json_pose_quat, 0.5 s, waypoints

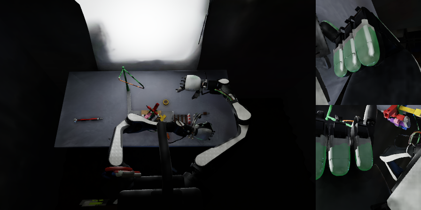R 481 -180 170, -33 38 -86, -31 -91 -28, 85, tips 25 125 70, 31 14 81, 15 70 -3, 30 67 -19, 44 66 -31. L 313 -314 30, 66 -38 -65, -49 -87 1, 16, tips 8 -95 84, 7 -52 87, 16 -80 19, 36 -79 13, 54 -79 7. Camera -132 25 1203, 46 -3 -89, -1 -100 2
{"right": {"position": [0.481, -0.180, 0.170], "rotation": [0.173, -0.957, 0.124, 0.195], "gripper": 0.085, "thumb": [0.025, 0.125, 0.070], "index": [0.031, 0.014, 0.081], "middle": [0.015, 0.070, -0.003], "ring": [0.030, 0.067, -0.019], "little": [0.044, 0.066, -0.031]}, "left": {"position": [0.313, -0.314, 0.030], "rotation": [0.112, 0.878, -0.230, 0.405], "gripper": 0.016, "thumb": [0.008, -0.095, 0.084], "index": [0.007, -0.052, 0.087], "middle": [0.016, -0.080, 0.019], "ring": [0.036, -0.079, 0.013], "little": [0.054, -0.079, 0.007]}}

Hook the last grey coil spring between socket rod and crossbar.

{"right": {"gripper": 0.090, "thumb": [0.025, 0.124, 0.070], "index": [0.031, 0.015, 0.081]}, "left": {"position": [0.318, -0.312, 0.039], "rotation": [0.112, 0.872, -0.229, 0.418], "gripper": 0.000}}
